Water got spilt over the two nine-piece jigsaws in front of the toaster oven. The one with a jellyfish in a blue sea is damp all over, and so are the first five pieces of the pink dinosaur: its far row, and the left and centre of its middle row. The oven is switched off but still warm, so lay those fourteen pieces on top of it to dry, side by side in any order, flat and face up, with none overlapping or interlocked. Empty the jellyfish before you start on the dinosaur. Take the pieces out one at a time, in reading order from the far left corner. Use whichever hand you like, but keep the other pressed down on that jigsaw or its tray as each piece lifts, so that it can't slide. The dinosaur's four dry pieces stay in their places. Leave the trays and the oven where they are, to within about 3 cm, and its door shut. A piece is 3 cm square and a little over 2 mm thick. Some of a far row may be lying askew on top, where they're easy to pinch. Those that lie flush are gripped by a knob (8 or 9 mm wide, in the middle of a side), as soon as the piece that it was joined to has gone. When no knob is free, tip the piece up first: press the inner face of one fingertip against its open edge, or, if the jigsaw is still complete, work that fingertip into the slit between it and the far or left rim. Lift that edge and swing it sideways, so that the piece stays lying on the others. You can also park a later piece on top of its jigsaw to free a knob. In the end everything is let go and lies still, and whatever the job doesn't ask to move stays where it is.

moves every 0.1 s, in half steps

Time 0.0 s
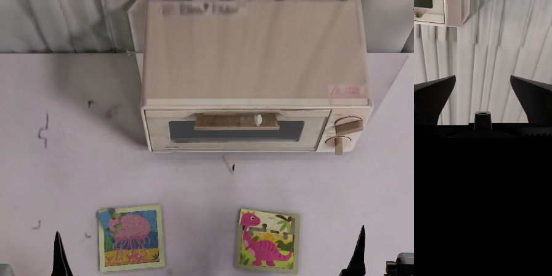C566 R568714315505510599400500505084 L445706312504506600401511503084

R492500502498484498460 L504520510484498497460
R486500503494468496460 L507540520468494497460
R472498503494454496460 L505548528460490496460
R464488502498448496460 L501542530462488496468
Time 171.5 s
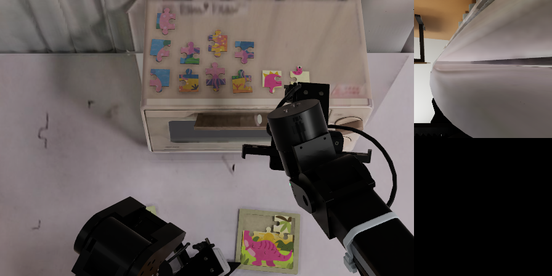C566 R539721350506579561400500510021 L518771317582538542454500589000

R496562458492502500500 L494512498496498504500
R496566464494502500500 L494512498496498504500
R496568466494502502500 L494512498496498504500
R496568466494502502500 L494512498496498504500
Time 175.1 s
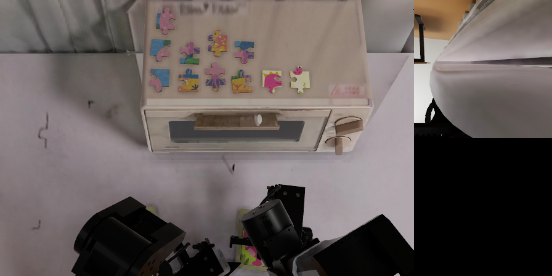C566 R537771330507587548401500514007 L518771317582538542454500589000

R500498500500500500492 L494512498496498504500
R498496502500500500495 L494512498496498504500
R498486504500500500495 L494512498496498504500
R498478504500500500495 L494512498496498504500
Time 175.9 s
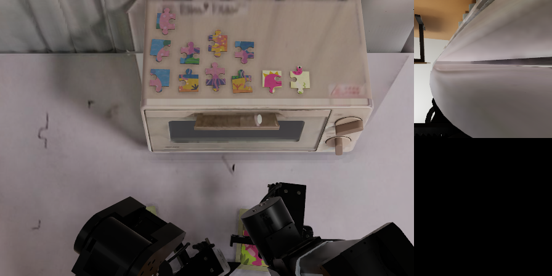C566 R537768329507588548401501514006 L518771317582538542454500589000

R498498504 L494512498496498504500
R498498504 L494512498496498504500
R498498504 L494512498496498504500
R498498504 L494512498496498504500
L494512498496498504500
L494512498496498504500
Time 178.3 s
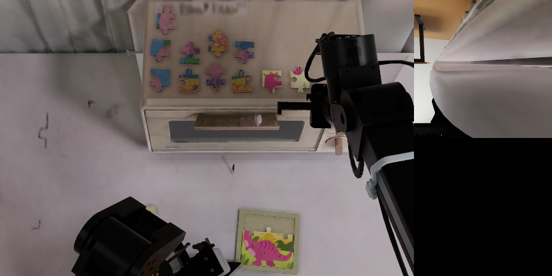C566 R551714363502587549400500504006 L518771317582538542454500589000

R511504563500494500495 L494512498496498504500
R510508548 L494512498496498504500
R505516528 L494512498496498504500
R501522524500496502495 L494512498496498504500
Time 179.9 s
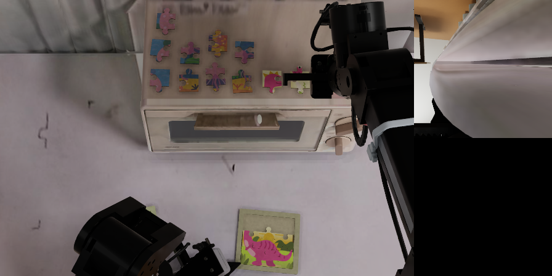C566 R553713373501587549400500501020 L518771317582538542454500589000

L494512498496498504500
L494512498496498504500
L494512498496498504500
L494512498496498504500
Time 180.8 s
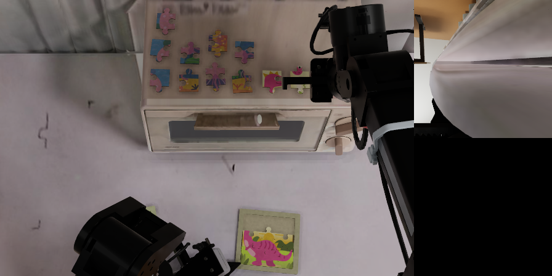C566 R552713370500588548400500500020 L518771317582538542454500589000

R481496425494502500500 L494512498496498504500
R481504427496506500500 L494512498496498504500
R483518427494508500500 L494512498496498504500
R483524429494508500500 L494512498496498504500
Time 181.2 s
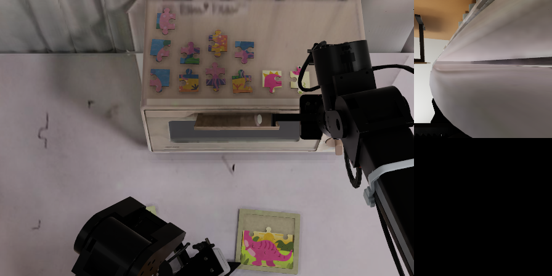C566 R547715355500590544400500501020 L518771317582538542454500589000

R483534441496506500500 L494512498496498504500
R480546451498506500500 L494512498496498504500
R480554457498508500500 L494512498496498504500
R482558465498508500500 L494512498496498504500
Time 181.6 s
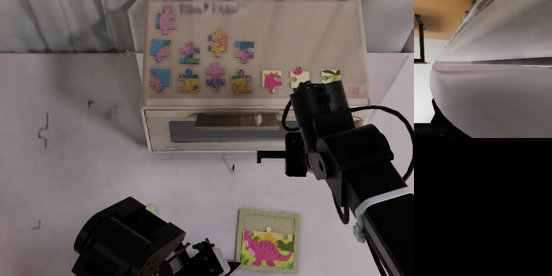C566 R543724345501592540400500503020 L518771317582538542454500589000

R483560473498508500500 L494512498496498504500
R483564477498506500500 L494512498496498504500
R481568481498506500500 L494512498496498504500
R483570481498506500500 L494512498496498504500
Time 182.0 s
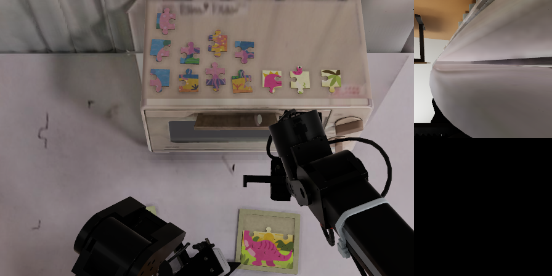C566 R539737340501593537400500505020 L518771317582538542454500589000

R483570481498506500500 L494512498496498504500
R483570481500508498500 L494512498496498504500
R483570481500508498500 L494512498496498504500
R483570481498506498500 L494512498496498504500
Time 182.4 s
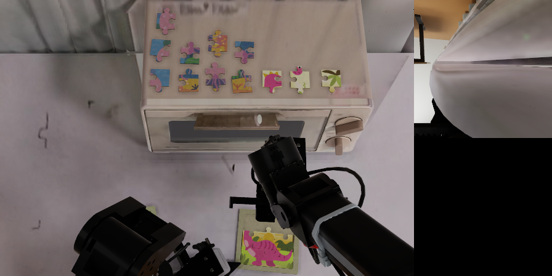C566 R535751336502594534400500506020 L518771317582538542454500589000

R485568481498506500500 L494512498496498504500
R487564481498506500500 L494512498496498504500
R489554483500506500500 L494512498496498504500
R493542488500506498500 L494512498496498504500
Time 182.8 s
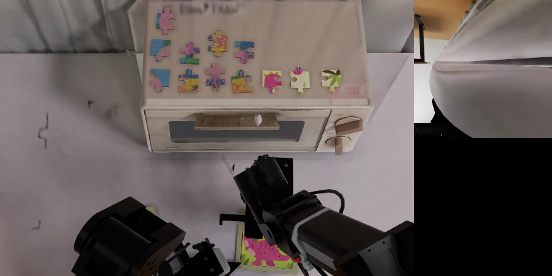C566 R531762333502595532400499508020 L518771317582538542454500589000

R498524494 L494512498496498504500
R504522496 L494512498496498504500
R506524498 L494512498496498504500
R508526494 L494512498496498504500
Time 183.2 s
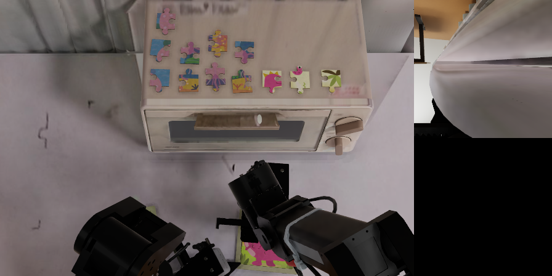C566 R530766333502595532400500509020 L518771317582538542454500589000

R508520496 L494512498496498504500
R508518496 L494512498496498504500
R508518496 L494512498496498504500
R508518496 L494512498496498504500
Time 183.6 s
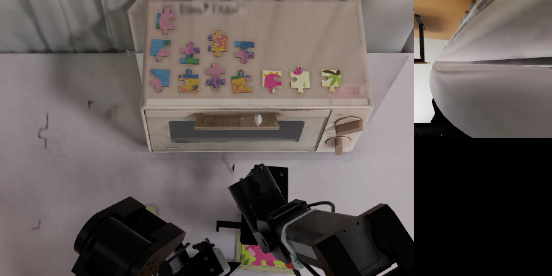C566 R530770333502595532400499509020 L518771317582538542454500589000

R508518496 L494512498496498504500
R508510496 L494512498496498504500
R508506496 L494512498496498504500
R508502496 L494512498496498504500
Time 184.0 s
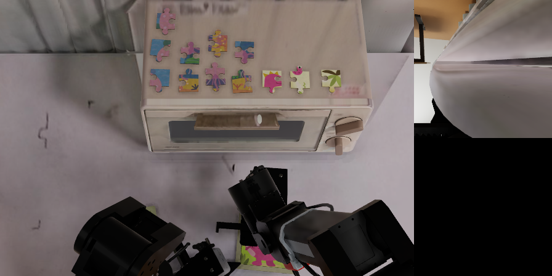C566 R530771333502595532400499509020 L518771317582538542454500589000

R508502496 L494512498496498504500
R508502496 L494512498496498504500
R508502496 L494512498496498504500
R506502496 L494512498496498504500
R504500496 L494512498496498504500
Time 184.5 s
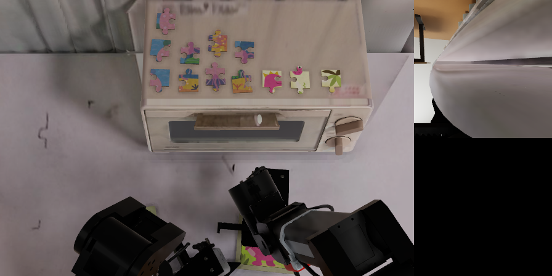C566 R531772332504595532400501510020 L518771317582538542454500589000

L494512498496498504500
L494512498496498504500
L494512498496498504500
R500500500500500500481 L494512498496498504500
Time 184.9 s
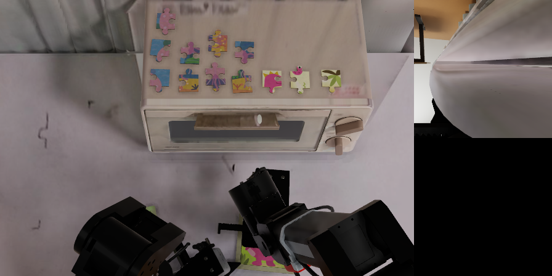C566 R531772332504595532401501510014 L518771317582538542454500589000

R500500500500500500481 L494512498496498504500
R500500500500500500493 L494512498496498504500
R500500500500500500495 L494512498496498504500
R500500500500500500495 L494512498496498504500
R500500500500500500495 L494512498496498504500
R500498500 L494512498496498504500
L494512498496498504500
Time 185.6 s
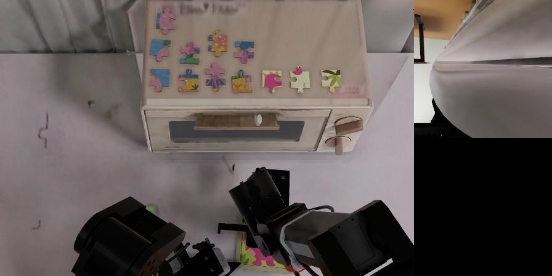C566 R531771332504595532401501510006 L518771317582538542454500589000

R500494500 L494512498496498504500
R500492500 L494512498496498504500
R500490500 L494512498496498504500
R500488502 L494512498496498504500
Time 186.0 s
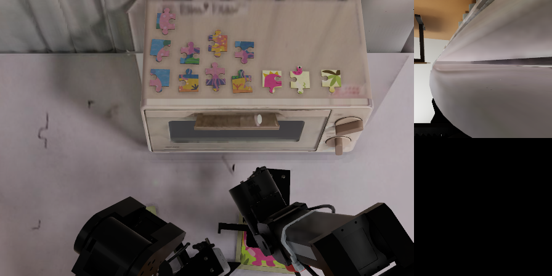C566 R531770332504595532401501510006 L518771317582538542454500589000

R500492502 L494512498496498504500
R498496502 L494512498496498504500
R498498504 L494512498496498504500
R498498504 L494512498496498504500
R498498504 L494512498496498504500
R498498504 L494512498496498504500
L494512498496498504500
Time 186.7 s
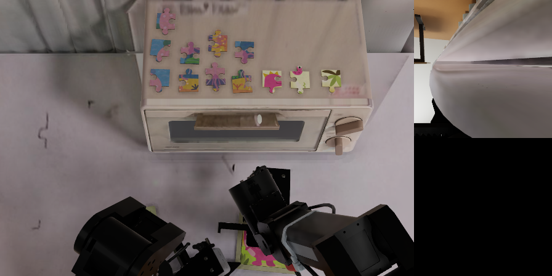C566 R531770332504595532401501510006 L518771317582538542454500589000

L494512498496498504500
L494512498496498504500
L494512498496498504500
L494512498496498504500
R522500495 L494512498496498504500
R538500490 L494512498496498504500
R534500492 L494512498496498504500
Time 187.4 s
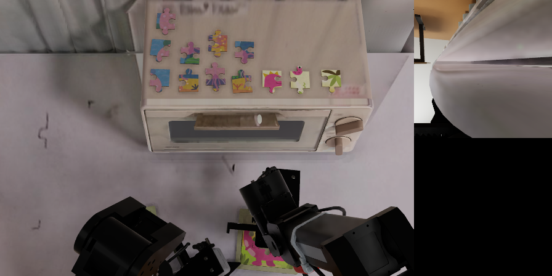C566 R536769331505595532401501512006 L518771317582538542454500589000

R518508495 L494512498496498504500
R512514497 L494512498496498504500
R508512494 L494512498496498504500
R502506496 L494512498496498504500
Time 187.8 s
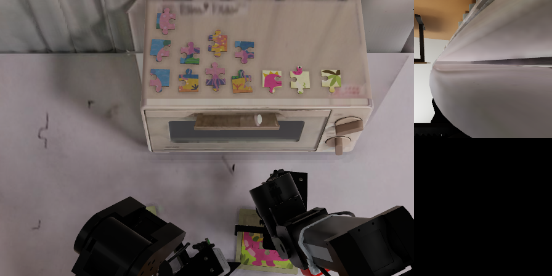C566 R538771331505594533401501511006 L518771317582538542454500589000

R498502498500498502515 L494512498496498504500
R498502496500498502515 L494512498496498504500
R500496496498498502512 L494512498496498504500
R500488496 L494512498496498504500
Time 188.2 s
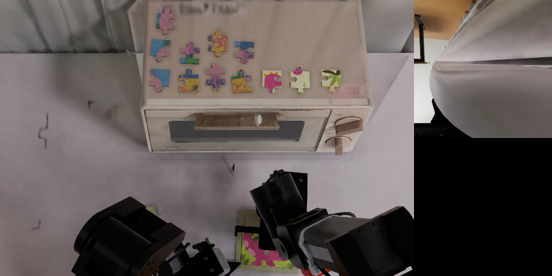C566 R538770331504594533401501511020 L518771317582538542454500589000

R500472498 L494512498496498504500
R498462500 L494512498496498504500
R498472500 L494512498496498504500
R500490498 L494512498496498504500
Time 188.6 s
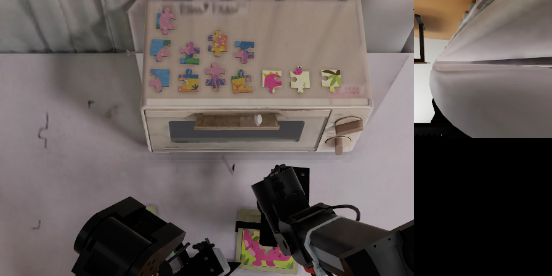C566 R538765331504594533401501511020 L518771317582538542454500589000

L494512498496498504500
L494512498496498504500
L494512498496498504500
L494512498496498504500
L494512498496498504500
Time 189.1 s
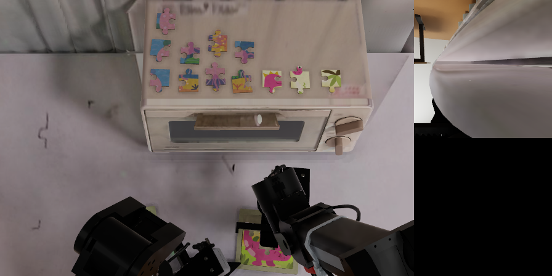C566 R538765330504595532401501511020 L518771317582538542454500589000

L494512498496498504500
R492500498502482502500 L494512498496498504500
R484500495504466504500 L494512498496498504500
R480502495506456504500 L494512498496498504500
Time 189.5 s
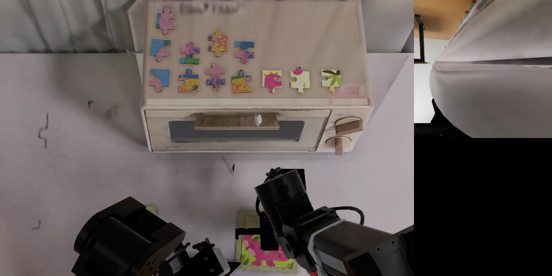C566 R536765330498594533400499498020 L518771317582538542454500589000

R478502497506454504500 L494512498496498504500
R480500497506452504500 L494512498496498504500
R482500497506452504500 L494512498496498504500
R486500497506452502500 L494512498496498504500
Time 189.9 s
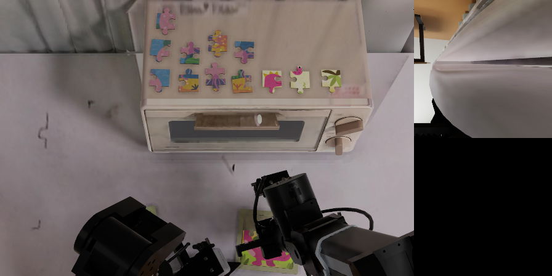C566 R534765329486593534405497470020 L518771317582538542454500589000

R486500497506452504500 L494512498496498504500
R486500495506452504500 L494512498496498504500
R486502495506452504500 L494512498496498504500
R486502495506452504500 L494512498496498504500
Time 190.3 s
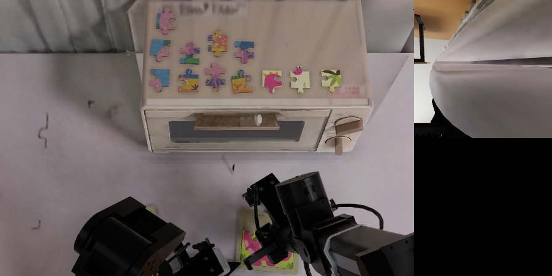C566 R532765329475592531417497444020 L518771317582538542454500589000

R486502493504452506500 L494512498496498504500
R486502493504450506500 L494512498496498504500
R486500495504450506500 L494512498496498504500
R486500493506450504500 L494512498496498504500
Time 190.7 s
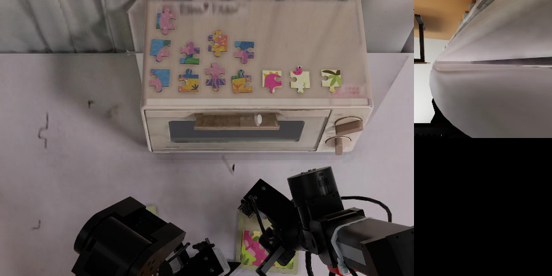C566 R531765328465590524437496422020 L518771317582538542454500589000

R486500491504450506500 L494512498496498504500
R486502491504450506500 L494512498496498504500
R488504491504452506500 L494512498496498504500
R486504489504452506500 L494512498496498504500
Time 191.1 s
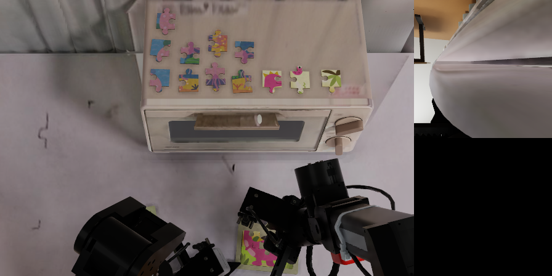C566 R529766328457589516462498407020 L518771317582538542454500589000

R486506489502450506500 L494512498496498504500
R488512491502456506500 L494512498496498504500
R490516490500464506500 L494512498496498504500
R492514490500476506500 L494512498496498504500
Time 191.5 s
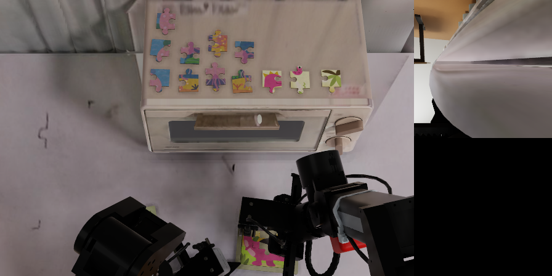C566 R529768327453588506486499401020 L518771317582538542454500589000

R492512492500488506500 L494512498496498504500
R492512494498496504500 L494512498496498504500
R492514496 L494512498496498504500
R492516494 L494512498496498504500
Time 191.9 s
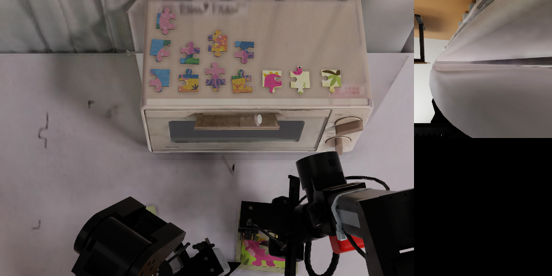C566 R528770327452588505489500401020 L518771317582538542454500589000

R492510496 L494512498496498504500
R492506494 L494512498496498504500
R494502494 L494512498496498504500
R494502492 L494512498496498504500
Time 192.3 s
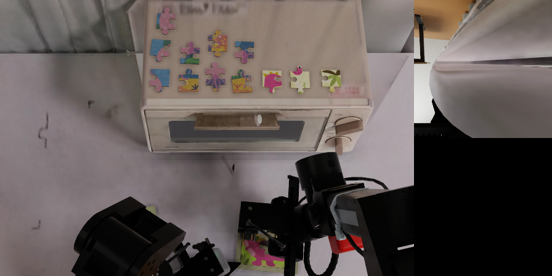C566 R528771327452588505489500401020 L518771317582538542454500589000

R494502492 L494512498496498504500
R494502492 L494512498496498504500
R494502492 L494512496496498504500
R496502494 L494512498496498504500
R498500496 L494512498496498504500
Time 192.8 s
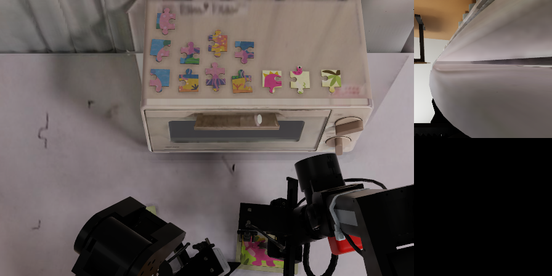C566 R528771326451587504489499401020 L518771317582538542454500589000

L494512498496498504500
L494512498496498504500
L494512498496498504500
L494512498496498504500
R500500500500500500480 L494512498496498504500
R500500500500500500480 L494512498496498504500
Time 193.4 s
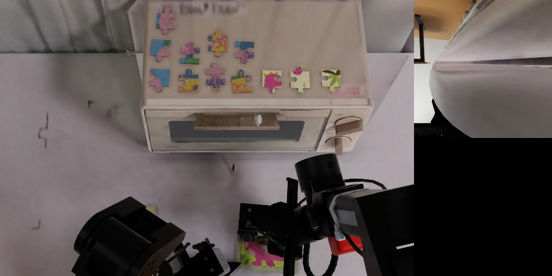C566 R528771326451587504489499401004 L518771317582538542454500589000

R500500500500500500492 L494512498496498504500
L494512498496498504500
L494512498496498504500
L494512498496498504500
R502500500 L494512498496498504500
R502498502 L494512498496498504500
R502492502 L494512498496498504500
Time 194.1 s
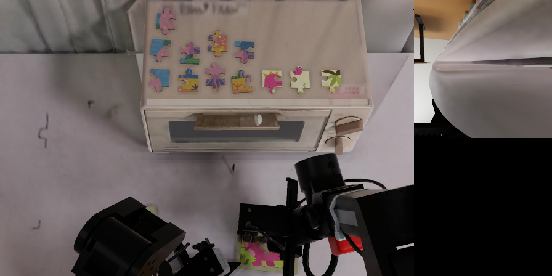C566 R528771326451587504489498401000 L518771317582538542454500589000

R502488502 L494512498496498504500
R500484504 L494512498496498504500
R500484506 L494512498496498504500
R500488506 L494512498496498504500
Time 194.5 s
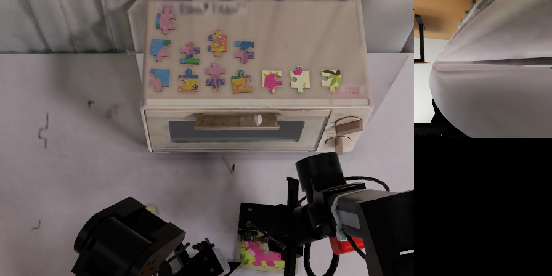C566 R528769326451587503489498401000 L518771317582538542454500589000

R500492506 L494512498496498504500
R500496506 L494512498496498504500
R500496506 L494512498496498504500
R500496506 L494512498496498504500
R500496508 L494512498496498504500
R500496506 L494512498496498504500
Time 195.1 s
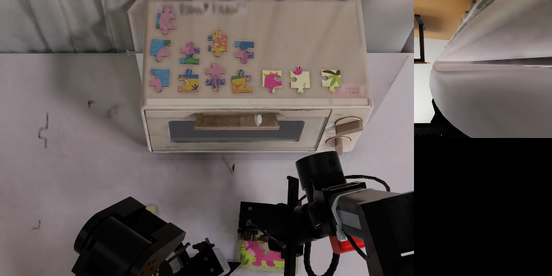C566 R528768326451587504489498401000 L518771317582538542454500589000

R500498504 L494512498496498504500
L494512498496498504500
L494512498496498504500
L494512498496498504500
L494512498496498504500
L494512498496498504500
R500486500500500500520 L494512498496498504500
R500474500500500500520 L494512498496498504500
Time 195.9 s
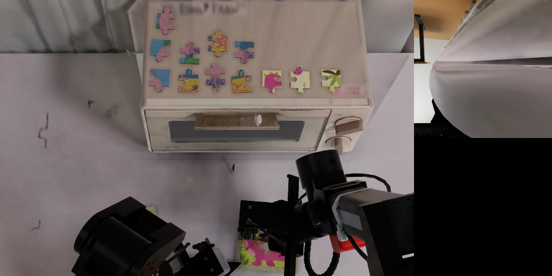C566 R528767326451587504489499401012 L518771317582538542454500589000

R524448501500500500515 L494512498496498504500
R550432500 L494512498496498504500
R540454496 L494512498496498504500
R512484491 L494512498496498504500
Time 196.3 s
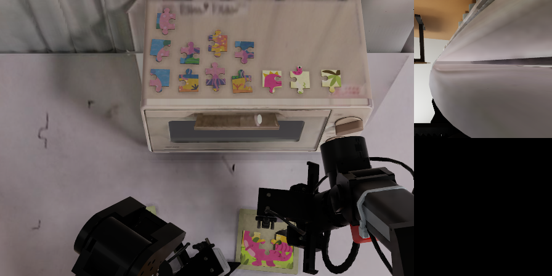C566 R534757328452588506488500401020 L518771317582538542454500589000

R496500490496496504500 L494512498496498504500
R496500494 L494512498496498504500
R496500496 L494512498496498504500
R496500498 L494512498496498504500
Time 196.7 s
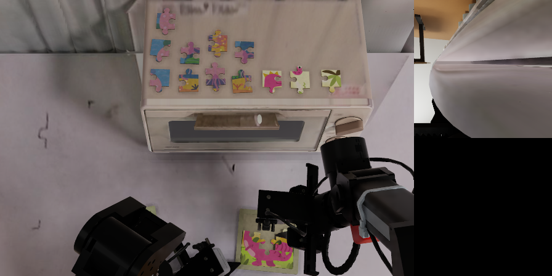C566 R534757327451587504490499401020 L518771317582538542454500589000

L494512498496498504500
L494512498496498504500
L494512498496498504500
L494512498496498504500
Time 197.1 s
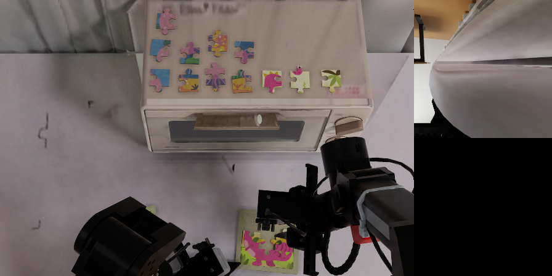C566 R534757327451587504490499401020 L518771317582538542454500589000

R484520497500506500500 L494512498496498504500
R472536495500510500500 L494512498496498504500
R468542495500510500500 L494512498496498504500
R478532501502510498500 L494512498496498504500
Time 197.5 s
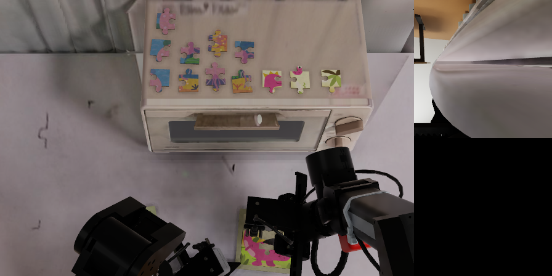C566 R529763326450586505486498401020 L518771317582538542454500589000

R490530502502508496500 L494512498496498504500
R496528500500506496500 L494512498496498504500
R500526500 L494512498496498504500
R498522500 L494512498496498504500
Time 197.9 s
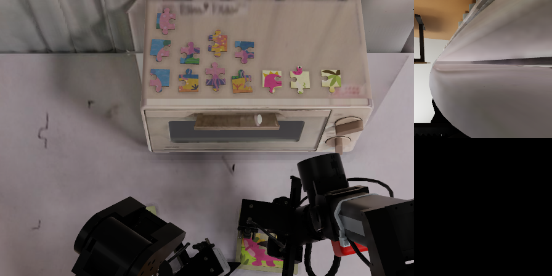C566 R527767326450586507484498401020 L518771317582538542454500589000

R500520498 L494512498496498504500
R502520498 L494512498496498504500
R504520498 L494512498496498504500
R504520498 L494512498496498504500
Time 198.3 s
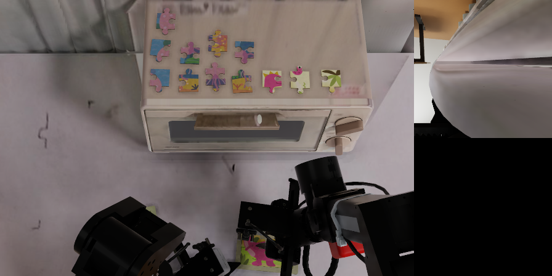C566 R527770326450586507484498401020 L518771317582538542454500589000

R504514498 L494512498496498504500
R504508498 L494512498496498504500
R504506498 L494512496496498504500
R504506498 L494512498496498504500
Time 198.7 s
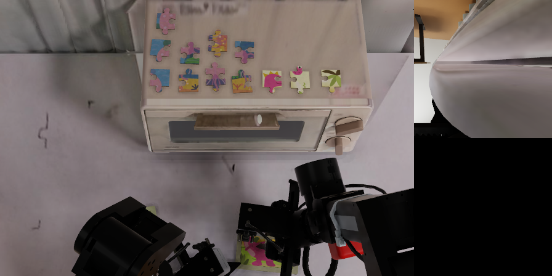C566 R527771326451587507484499401020 L518771317582538542454500589000

R502504498 L494512498496498504500
L494512498496498504500
L494512498496498504500
L494512498496498504500
L494512498496498504500
R500502500 L494512498496498504500
R500504500 L494512498496498504500
